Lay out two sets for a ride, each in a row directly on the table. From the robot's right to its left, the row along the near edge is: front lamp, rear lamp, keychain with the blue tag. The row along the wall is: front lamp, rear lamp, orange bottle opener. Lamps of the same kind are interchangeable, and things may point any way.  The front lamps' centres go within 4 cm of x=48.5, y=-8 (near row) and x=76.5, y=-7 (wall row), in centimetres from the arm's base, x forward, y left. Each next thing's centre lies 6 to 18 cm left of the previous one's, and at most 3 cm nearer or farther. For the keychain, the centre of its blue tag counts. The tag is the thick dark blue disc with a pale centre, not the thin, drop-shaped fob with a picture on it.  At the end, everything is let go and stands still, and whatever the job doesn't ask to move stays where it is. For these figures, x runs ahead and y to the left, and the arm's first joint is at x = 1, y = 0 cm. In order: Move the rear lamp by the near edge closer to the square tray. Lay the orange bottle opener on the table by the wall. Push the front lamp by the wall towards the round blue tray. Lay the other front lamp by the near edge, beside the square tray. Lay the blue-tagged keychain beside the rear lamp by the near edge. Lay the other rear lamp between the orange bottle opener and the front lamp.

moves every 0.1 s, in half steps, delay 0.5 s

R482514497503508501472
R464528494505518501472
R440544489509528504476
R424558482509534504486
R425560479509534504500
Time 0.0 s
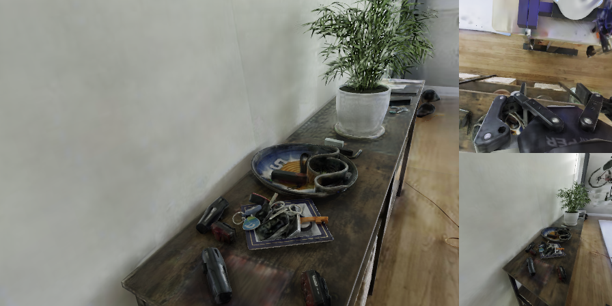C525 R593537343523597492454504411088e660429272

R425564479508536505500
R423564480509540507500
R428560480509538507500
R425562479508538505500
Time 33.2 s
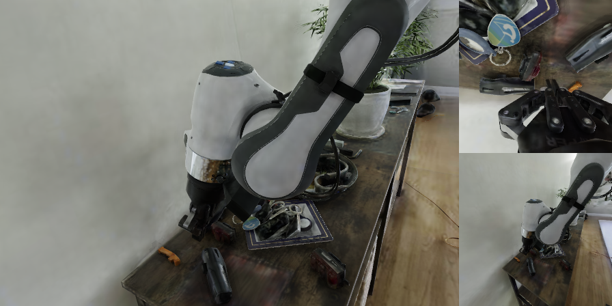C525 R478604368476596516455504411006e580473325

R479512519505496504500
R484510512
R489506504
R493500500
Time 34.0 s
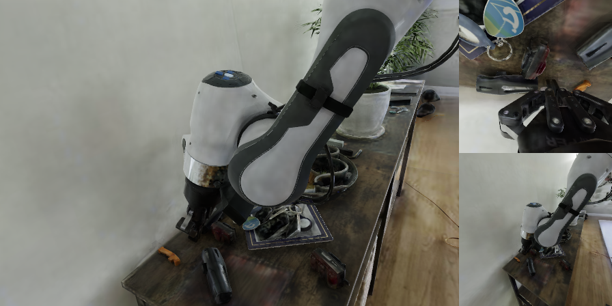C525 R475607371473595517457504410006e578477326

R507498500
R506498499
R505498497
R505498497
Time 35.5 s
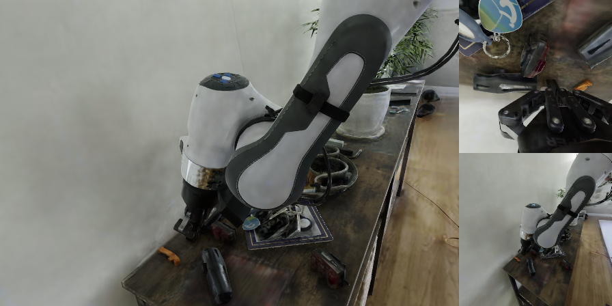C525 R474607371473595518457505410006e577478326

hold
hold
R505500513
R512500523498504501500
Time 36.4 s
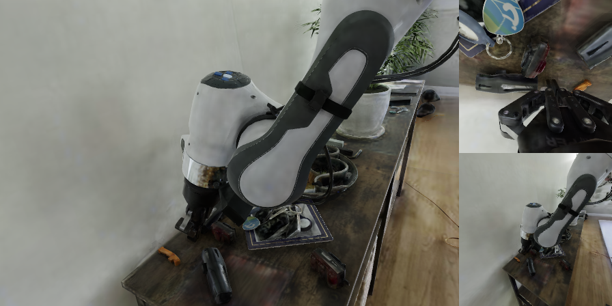C525 R476606372473595518456505410006e578477327

R519500535497502502500
R511500522
R510500520
R508500518
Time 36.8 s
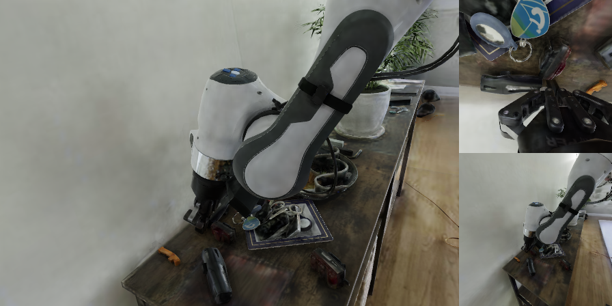C525 R480606379474595519454505411006e580477329

R507500516
R505502513497500502500
R504502511
R504502511
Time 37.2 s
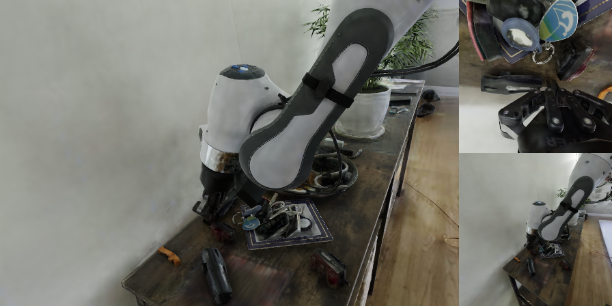C525 R483606384474595519453505412006e582477332

R504502511
R505502513498500501500
R504502511
R500504507
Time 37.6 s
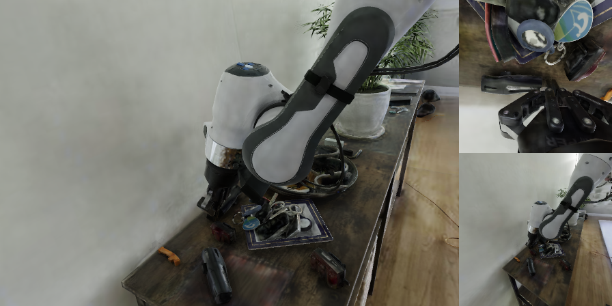C525 R485606387474595519453504412006e583477333

R498504504
R496504500
R496504500
R496504500
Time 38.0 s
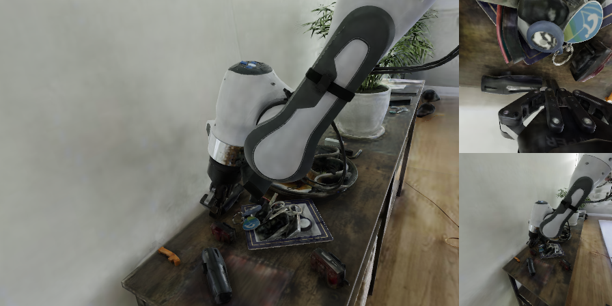C525 R486606389474595519452504412006e584477334

R496504500
R496504500
R496504500
R496504500
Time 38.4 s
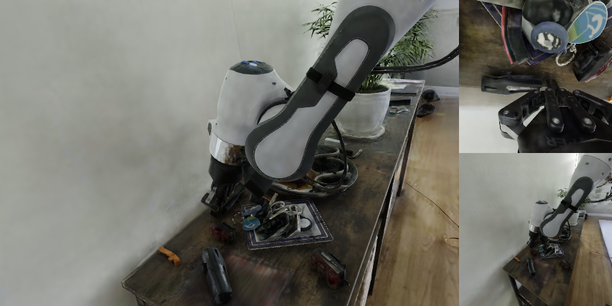C525 R486606390474595519452504412006e584477335

R497504502
R497504502
R497504502
R497502502
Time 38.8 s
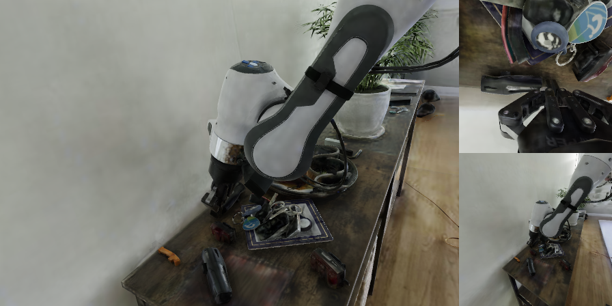C525 R486606390474595518453504412006e584477335

R497502502
R495500503
R497500502
hold
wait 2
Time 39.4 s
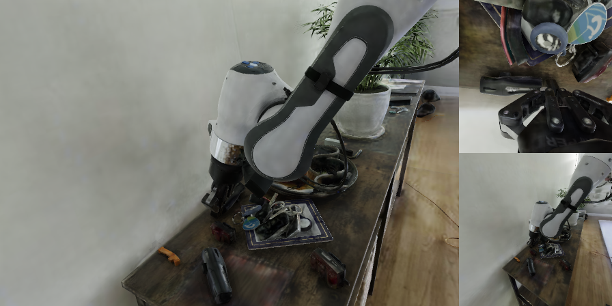C525 R486606389474595518453503412006e584477335

hold
R497492495
R495486491
R500470488
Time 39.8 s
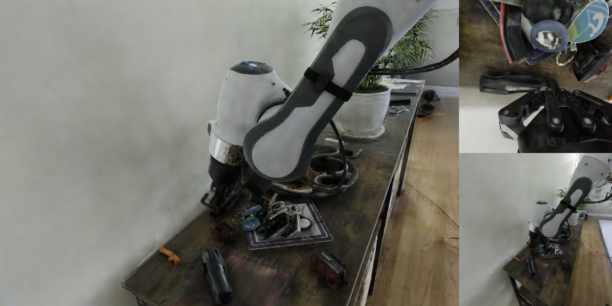C525 R486606390473595518453503412006e584478335

R509454488
R520430486
R531412482
R540410462493512497540
R546412445489520493540
R546432424483532491540
R542450410479542489540
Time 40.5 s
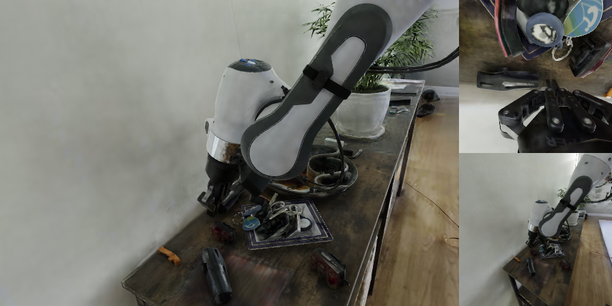C525 R484603389472594518453503412006e585476334

R537468401480548486530
R530480398480550486520
R526486403482552485511
R527490412485554486500
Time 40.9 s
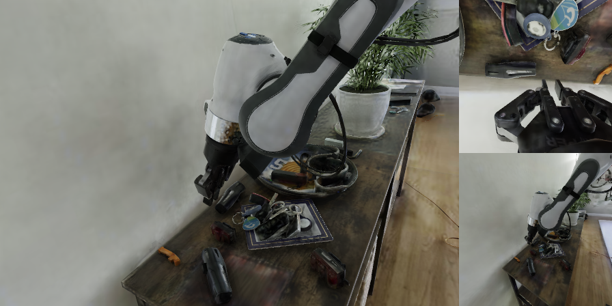C525 R485592384474595515446499416035e587467330

R526490419488554484500
R526490422488554484500
R526488445495540487500
R524486453496538489500
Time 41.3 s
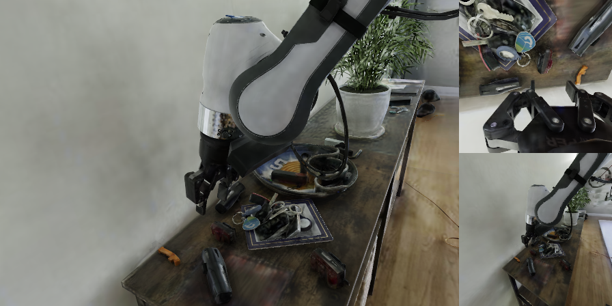C525 R486590371481598509431493428060e587463325

R523486461497536488500
R523488461497536488500
R520486472499528491500
R516484476500526493500
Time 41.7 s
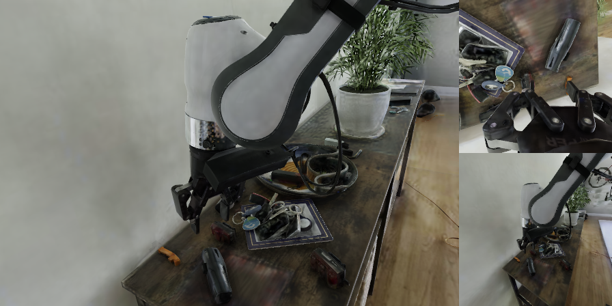C525 R486591358489599503417493445060e584461320

R517484481500524493500
R519484484502524492500
R516484484502522492500
R514484485502520492500
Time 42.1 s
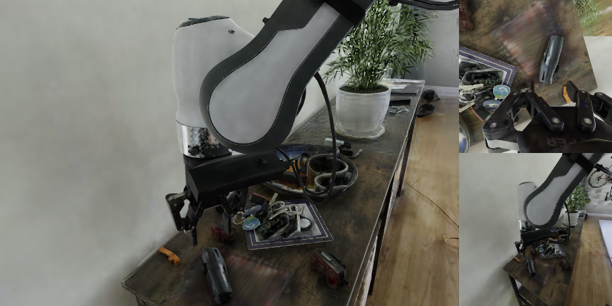C525 R487592351494600501410495456060e583461317

R512484486502520492500
R512484488503520493500
R512484493504518495500
R511486498504514495500
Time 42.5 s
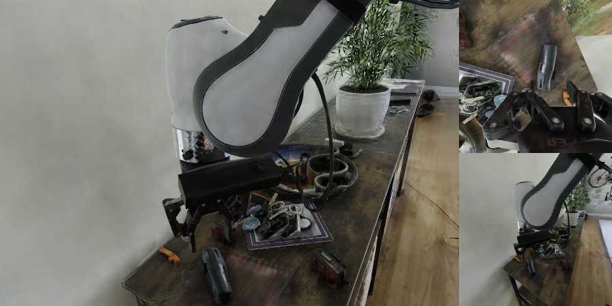C525 R488592348497600499407497463060e582460315

R514486503504510495500
R513484506505510497500
R511484507505508497500
R511484507505508497500
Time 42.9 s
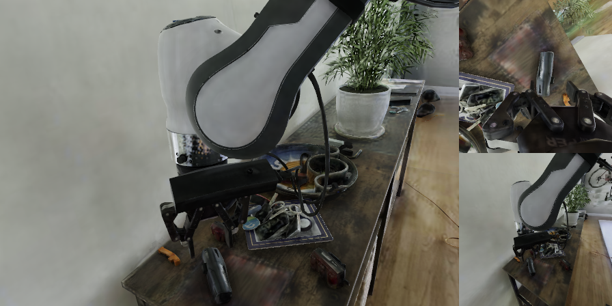C525 R487592345499600498405498469060e582460314

R511486503503506498500
R509488499
R508494498
R508500498
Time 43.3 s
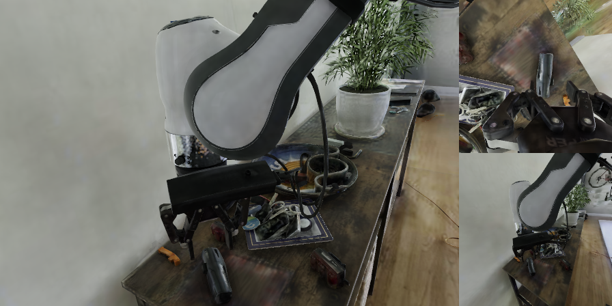C525 R488592345499600498405499470060e582460314

R508502498
R504504500
hold
hold
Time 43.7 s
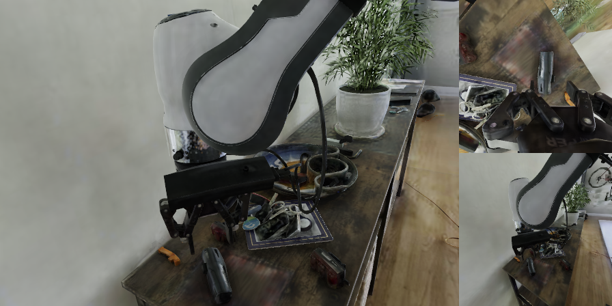C525 R488590345500600500404500473060e582459312

hold
R496500500
R497500502
R496500500
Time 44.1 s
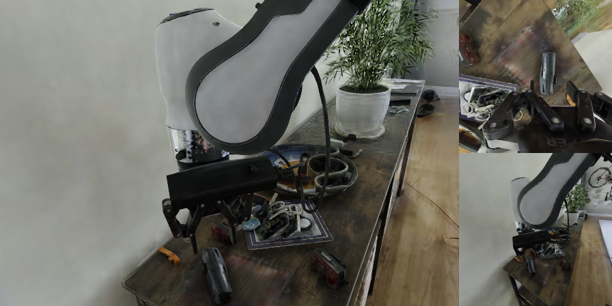C525 R490590345501600500404501473060e582458312

hold
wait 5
R500526500
R498552501500502500500
R498572501
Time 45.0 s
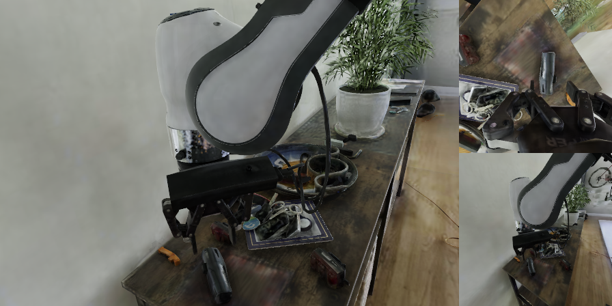C525 R489590345500600500404500473060e582459312

R497586502
R495584503
R492574507
R489558509
R486546511
R485532509
R485522509
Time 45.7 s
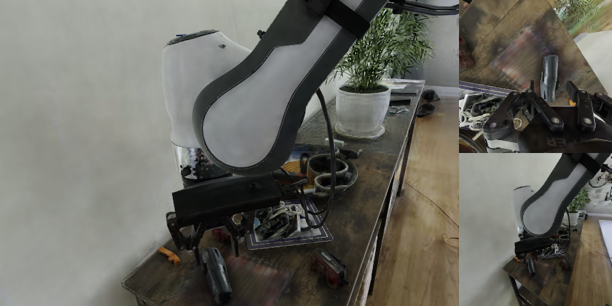C525 R490599344500600499404500473060e580462313

R485516509
R486512508
R486512508
R490514506
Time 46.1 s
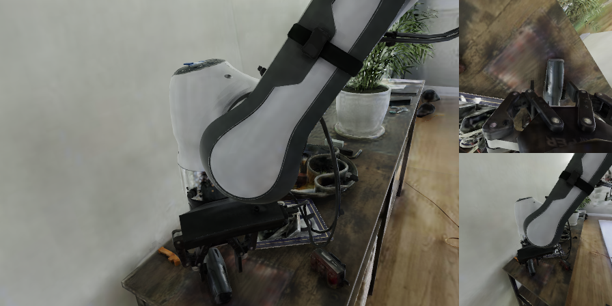C525 R491605344500600499404500474060e578466314

R493512504502502499460
R497508502501502497460
R500502500501502497460
R503498501499500498460
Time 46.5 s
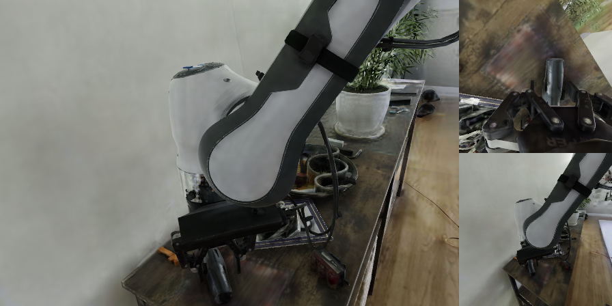C525 R490606345499600499404499474060e577467314

R504496500499500498464
R504496500499500498464
R504496500499500498464
R504496500
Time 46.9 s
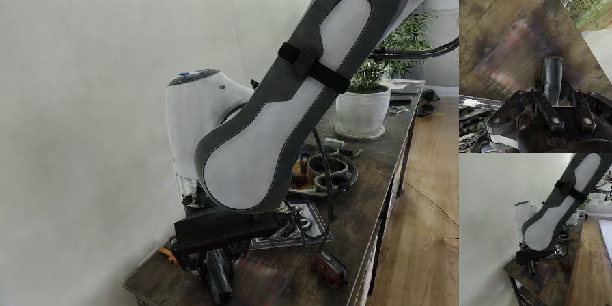C525 R488608345500600500403500474036e576469314

R503496501
R503496501
R503496501
R503476501
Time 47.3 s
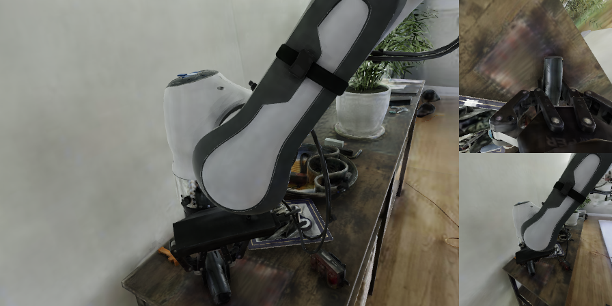C525 R488608345500600500403500474036e576469314

R503456501
R503426501
R503402498
R507418496
R509444492
R514474489
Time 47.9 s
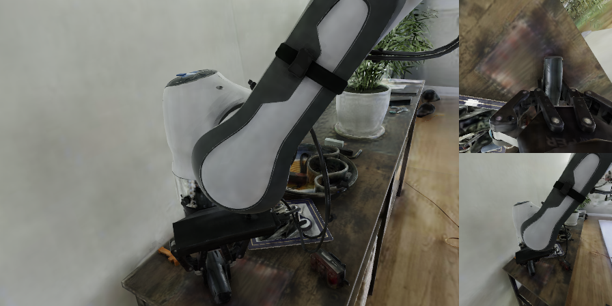C525 R488607345501600500403500474036e576468314

R515494486
R515500486
R512498488
R508496490
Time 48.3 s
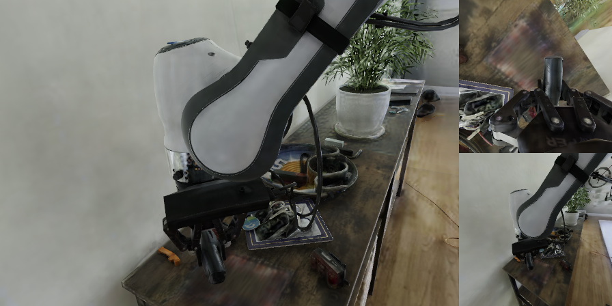C525 R487595347500600501403501475036e579464313

R502492492
R499492494
R496494498
hold
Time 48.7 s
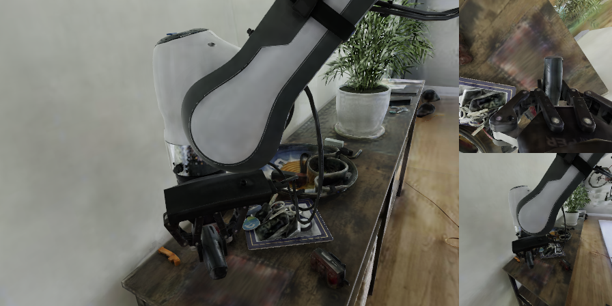C525 R489596346502600500403502474036e580462313

hold
R498504501
R498504501
R498504501
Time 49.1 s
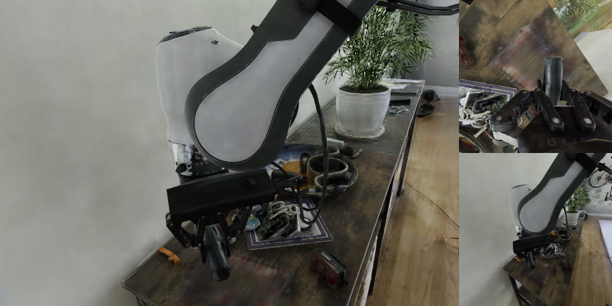C525 R489594345501600500403501475036e580461313

hold
hold
hold
hold
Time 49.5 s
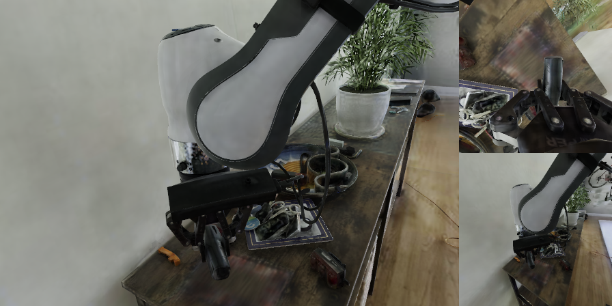C525 R489594345500600500403500475036e581461313

hold
hold
hold
hold
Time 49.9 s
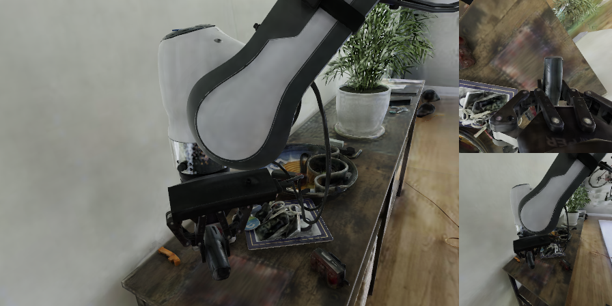C525 R489594345500600499403500474036e581461313

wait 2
R523494512
R547484521
R572476532
R593466535
R604456534502498499490
R584458520
R586462516
R591466516
R599470522
